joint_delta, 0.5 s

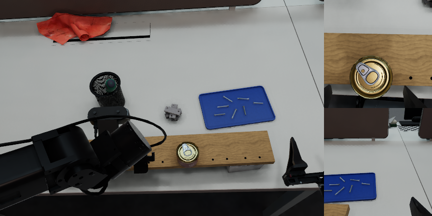R joints 0 4 2 -1 -5 1, 244 -284 156, 99 12 -7, 12 -99 -3, 88. L joints -55 74 58 -57 -29 -54, 221 134 129, 48 4 -88, 5 -100 -2, 70. Camera -3 -10 691, 53 7 -85, 3 -100 -7

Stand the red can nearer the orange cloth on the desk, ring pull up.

L516517454570503515499
